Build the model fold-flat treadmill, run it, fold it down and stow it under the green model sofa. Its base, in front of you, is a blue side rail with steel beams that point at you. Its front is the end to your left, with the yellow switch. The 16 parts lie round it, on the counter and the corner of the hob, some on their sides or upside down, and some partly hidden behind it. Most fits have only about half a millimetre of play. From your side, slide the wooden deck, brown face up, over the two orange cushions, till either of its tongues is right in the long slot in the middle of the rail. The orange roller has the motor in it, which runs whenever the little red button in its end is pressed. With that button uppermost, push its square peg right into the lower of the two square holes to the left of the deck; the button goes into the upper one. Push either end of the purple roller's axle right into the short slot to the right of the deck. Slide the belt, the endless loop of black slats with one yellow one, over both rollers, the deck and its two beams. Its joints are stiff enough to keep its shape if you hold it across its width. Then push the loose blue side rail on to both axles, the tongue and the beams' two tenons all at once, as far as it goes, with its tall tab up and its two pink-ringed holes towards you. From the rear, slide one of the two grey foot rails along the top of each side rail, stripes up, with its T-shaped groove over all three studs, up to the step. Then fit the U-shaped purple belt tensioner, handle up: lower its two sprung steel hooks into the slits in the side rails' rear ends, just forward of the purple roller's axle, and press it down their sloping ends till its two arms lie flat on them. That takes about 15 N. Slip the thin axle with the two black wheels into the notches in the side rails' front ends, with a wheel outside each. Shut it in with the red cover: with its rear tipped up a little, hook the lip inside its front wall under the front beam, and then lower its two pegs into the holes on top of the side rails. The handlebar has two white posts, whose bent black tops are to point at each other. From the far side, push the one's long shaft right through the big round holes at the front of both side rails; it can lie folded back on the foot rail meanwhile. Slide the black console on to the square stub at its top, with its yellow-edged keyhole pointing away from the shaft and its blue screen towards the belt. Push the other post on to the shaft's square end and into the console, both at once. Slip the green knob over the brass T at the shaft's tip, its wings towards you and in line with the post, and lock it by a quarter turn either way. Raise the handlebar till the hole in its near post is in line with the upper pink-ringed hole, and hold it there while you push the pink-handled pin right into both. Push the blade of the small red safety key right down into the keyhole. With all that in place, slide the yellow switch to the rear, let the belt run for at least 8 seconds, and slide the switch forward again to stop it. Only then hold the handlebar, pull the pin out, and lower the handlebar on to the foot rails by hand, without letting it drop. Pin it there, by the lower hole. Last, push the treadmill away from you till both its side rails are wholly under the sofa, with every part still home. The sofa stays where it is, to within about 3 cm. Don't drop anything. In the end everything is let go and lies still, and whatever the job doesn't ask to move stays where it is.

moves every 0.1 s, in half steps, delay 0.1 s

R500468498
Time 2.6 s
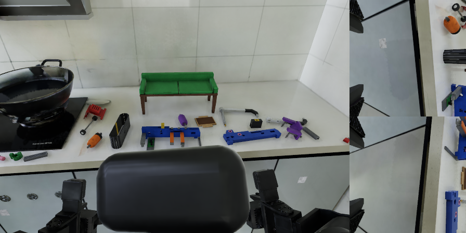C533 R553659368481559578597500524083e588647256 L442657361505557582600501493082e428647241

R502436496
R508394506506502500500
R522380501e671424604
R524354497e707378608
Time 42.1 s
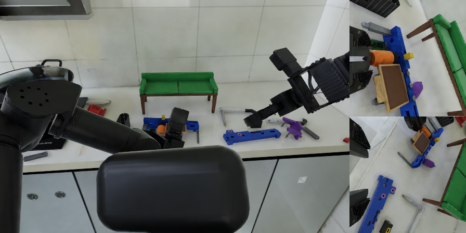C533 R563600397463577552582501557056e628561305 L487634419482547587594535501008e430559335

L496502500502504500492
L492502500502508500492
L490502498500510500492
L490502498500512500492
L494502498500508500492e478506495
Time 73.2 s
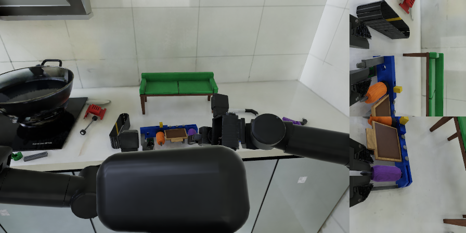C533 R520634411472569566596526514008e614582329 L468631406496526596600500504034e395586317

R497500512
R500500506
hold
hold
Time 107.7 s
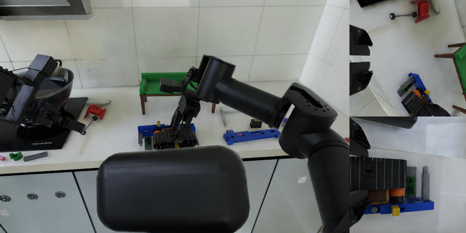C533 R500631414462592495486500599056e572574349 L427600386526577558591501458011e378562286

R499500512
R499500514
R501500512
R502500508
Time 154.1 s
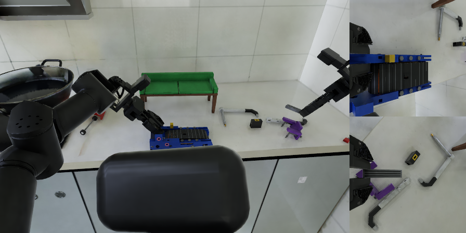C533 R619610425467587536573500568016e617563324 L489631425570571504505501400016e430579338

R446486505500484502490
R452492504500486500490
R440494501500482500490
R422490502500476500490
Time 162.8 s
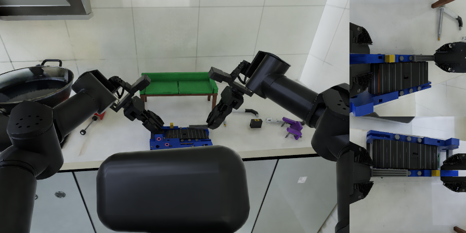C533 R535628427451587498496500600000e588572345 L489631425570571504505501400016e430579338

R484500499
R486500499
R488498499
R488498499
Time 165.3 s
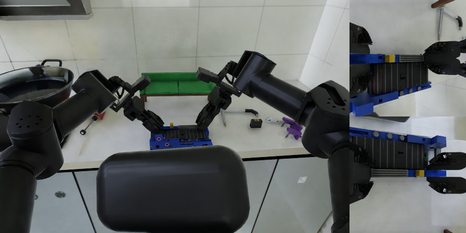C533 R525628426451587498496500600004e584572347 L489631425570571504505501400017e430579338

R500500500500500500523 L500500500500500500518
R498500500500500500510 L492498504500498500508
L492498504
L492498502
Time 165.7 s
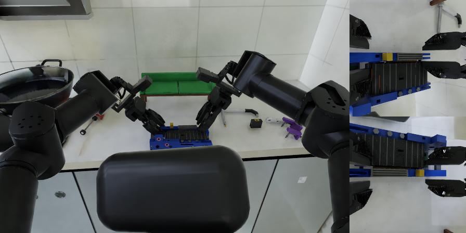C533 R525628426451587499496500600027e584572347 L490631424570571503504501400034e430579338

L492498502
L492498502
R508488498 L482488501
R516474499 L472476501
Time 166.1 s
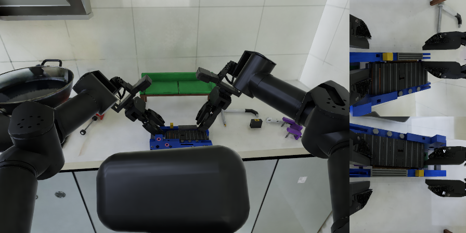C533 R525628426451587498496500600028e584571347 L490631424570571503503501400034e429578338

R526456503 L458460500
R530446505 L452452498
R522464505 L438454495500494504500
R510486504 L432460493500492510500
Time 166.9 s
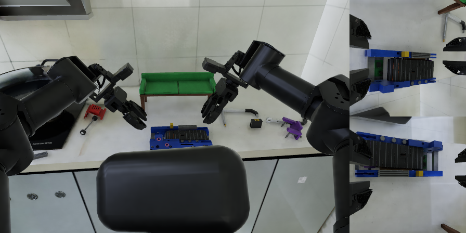C533 R529619426451587498496500600028e585568346 L469620420565576505509499400034e416570332

L423480486498492510500
L423484484500492508500
L423486484500492508500
L423488482498494510500e463498476
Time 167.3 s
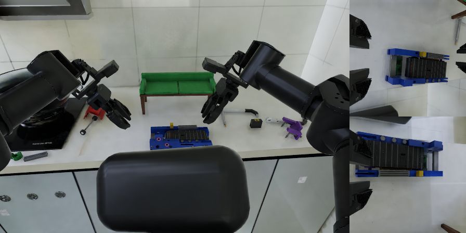C533 R529619426451587498496500600028e585568346 L457617417560580507513499401034e409568328

L423488482498494510500e465502476
L427488484500492506500
L427492482500492506500
L423490482500494506500
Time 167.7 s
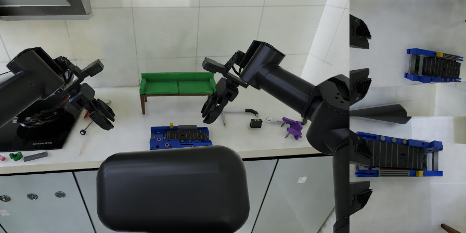C533 R529619427451587498496500600028e585568346 L441616413554583508517498402034e402567324

L425492482498494508500
L423494482498492508500
L421494482500492508500
L421494480500494506500
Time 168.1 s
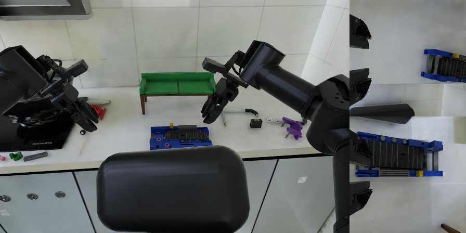C533 R529619427451587498496500600028e585568346 L427615409550586509521498402034e398566319

L425494480500494506500
L421496482500492508500
L421496482500492508500
L421498480498492506500
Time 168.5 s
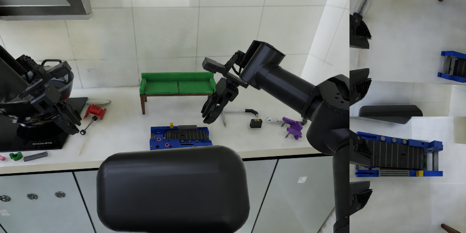C533 R529619427451587498496500600028e585568346 L413615405545589510524498403034e394566315

L421500480498492506500
L421500480500492508500
L423502480500492508500
L421502480500492508500
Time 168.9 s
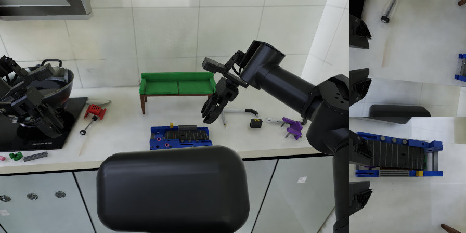C533 R529619427451587498496500600028e585568346 L399616402540591510527498404034e391566312

L421504480498492508500
L423506480498492510500
L423510480498490510500
L425510478498490510500
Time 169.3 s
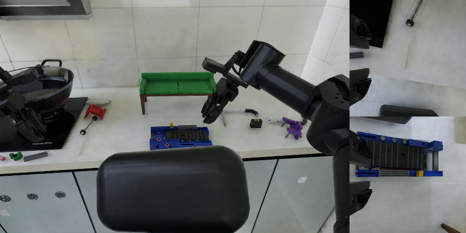C533 R529619427451587498496500600028e585568346 L385618398533594510532499405034e390567310

L431514481500490510500
L445516483500490510500
L455516488498492508500
L464512490498494506500
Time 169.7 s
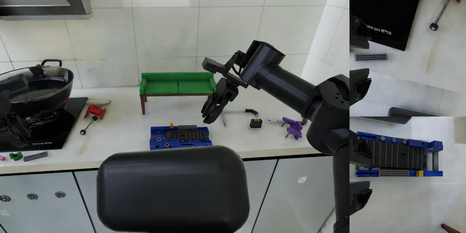C533 R529619427451587498496500600028e585568346 L374621395527596511537500407034e388567309

L470510491498494506500
L478512493
L484514495
L488514495
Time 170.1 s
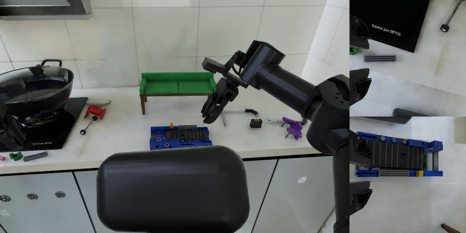C533 R529619427451587498496500600028e585568346 L370624394524597510538500408034e388568309

L488512495e498492496
L488510495e498492496
L486508495
L490506498
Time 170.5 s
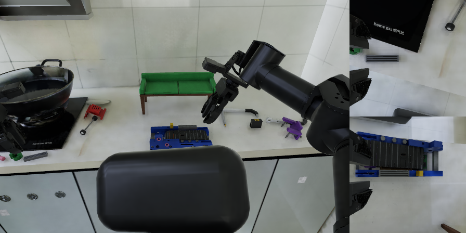C533 R529619427451587498496500600028e585568346 L369627394524597510538500408035e388568309

L494504498
L494500498
L494498498
L494498498
L496498498
L496498498
L496498498
L496498498
L496498498
L496498498
L496500498
hold
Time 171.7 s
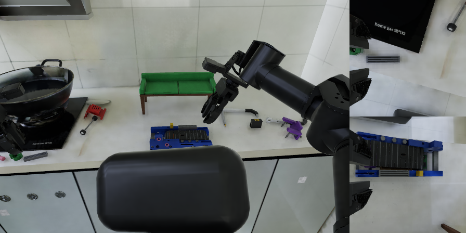C533 R529619427451587498496500600028e585568346 L369627394524597510539500408035e388568309

hold
hold
L506518500
L510532500
L512534499
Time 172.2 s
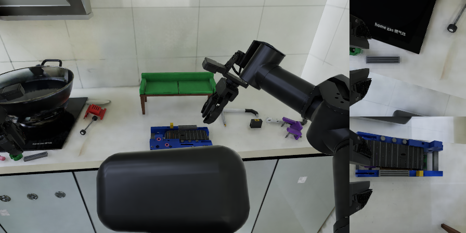C533 R529619427451587498496500600028e585568346 L369630394524597511539501408035e388569308

L508530498
L508526500
L506524500
L506520500
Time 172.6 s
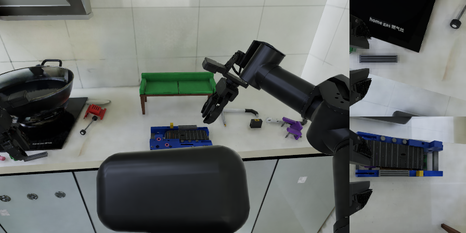C533 R529619427451587498496500600028e585568346 L371635394524597511539500408035e387570308

L504514500
L504514500
L504516500
L504518500
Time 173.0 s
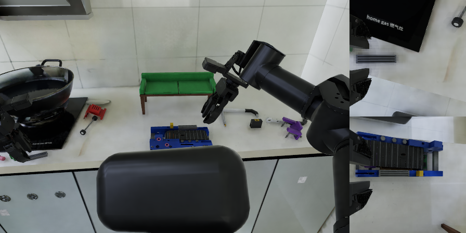C533 R529619427451587498496500600028e585568346 L371638394524597511539500408035e387571308

L504512500
L502506500
hold
hold
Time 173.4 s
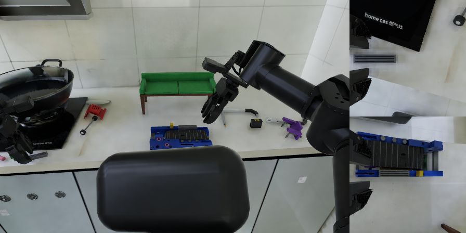C533 R529619427451587498496500600028e585568346 L372639394524597510539500408035e387572308

hold
L502502500500500502500
hold
L500500500500500502465
L498498500502498502465
L498498500502500500474
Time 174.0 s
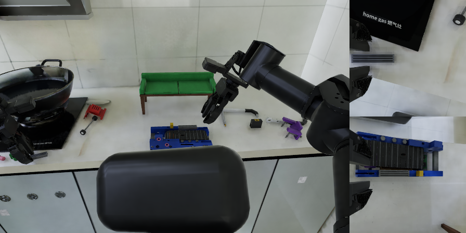C533 R529619427451587498496500600028e585568346 L372639395523597511540501408015e387572308

L498498498500500500485
L496500498500500500485
L498500500500500500485
hold
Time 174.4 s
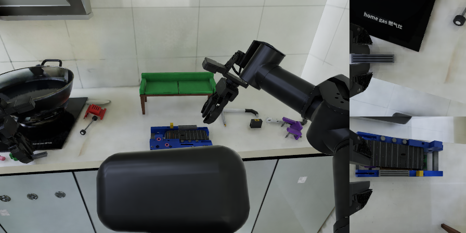C533 R529619427451587498496500600028e585568346 L372639394523597511540501408015e386571307

hold
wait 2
R503462488496500500500 L502470500
R503426478494500500500 L504442498
R494404462494498500500 L534420500500506496490
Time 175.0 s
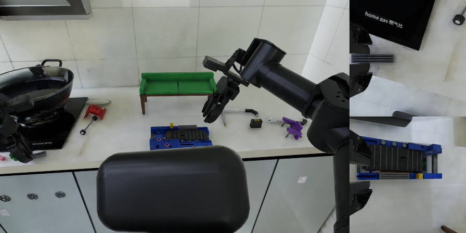C533 R530615425451587496496502600028e585566345 L372636394523597510540500408015e386570307

R483406445494498500500 L564416497498510492490
R477422443494498500500 L570432495498510492490
R478438449 L568448497500508494490
R478446451496498500500 L564460495498506494490
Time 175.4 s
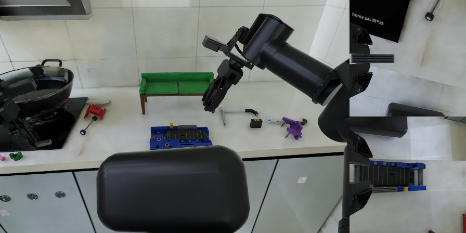C533 R527597414452587492496507600028e587557342 L385622393529596507534497406015e386565306

R485466469 L538474496
R482468467498498500500 L540476496500504498490
R476464453496498500500 L556472493500504496490
R471452445496496500500 L570464491500506494490
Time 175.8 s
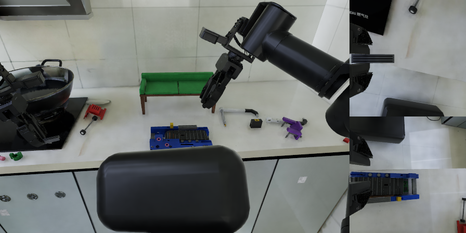C533 R523590406452587489495510599028e589552340 L395617391532595505531495405015e386563305

R482468465 L540476494
R480474465498498502500e503472486 L540478494
R472472451496498502500e503466482 L556476493498502498490
R471466445496498498500 L572468493498506496490
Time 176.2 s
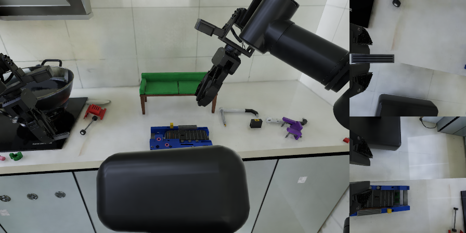C533 R518583397451586486493512599028e589548338 L405612390534594504530493405015e387560304

R482480465 L544478496
R478492467496498498500 L542480494500504498490e506478498
R468496454494500500500 L557478491500504496490e508474498
R459494446494498500500 L570472491500506496490
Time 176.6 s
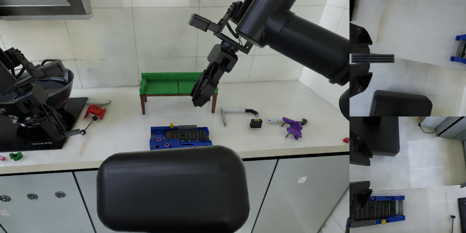C533 R514581390452586483493516599028e589544336 L414608389536593502527492404015e388557304

R474494467 L542484494
R483506481 L544484494
R483516485 L558480493498502498490
R479520481 L574474492498506496490
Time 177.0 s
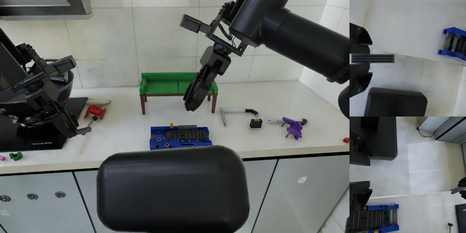C533 R509581384452586481493517598028e588543336 L427604387538592500525490404015e390554305

R487512487 L544484496
R494504494 L542486494500504498490
L558482493500504496490
L575476490500506496490
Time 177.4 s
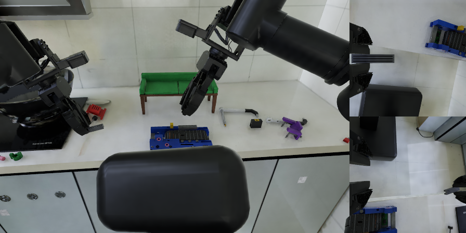C533 R507582382452586481492517598028e588544336 L435602386540592499523489403015e392552307

L544484494
Re498490496 L544486494500502498490
Re498490496 L558486493500502498490
R504500504 L577482488498506496490
